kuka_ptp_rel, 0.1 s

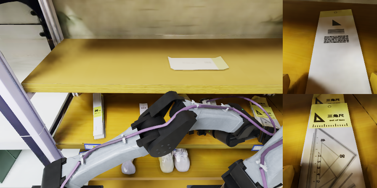R joints -72 95 24 20 -49 -40, 209 -474 25, 84 -17 -51, -21 -98 -3, 85. L joints -73 159 137 -73 -62 -91, 287 -206 16, 83 31 -47, 30 -95 -8, 92. Camera -155 6 526, 76 1 -65, 0 -100 -1

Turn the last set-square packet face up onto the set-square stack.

R: PTP_REL {A1 -0.27, A2 -1.67, A3 0.14, A4 -0.97, A5 -0.66, A6 0.48}
R: GRIP(85.0)
L: PTP_REL {A1 -0.07, A2 0.18, A3 0.34, A4 -0.31, A5 0.02, A6 -0.17}
L: GRIP(93.0)
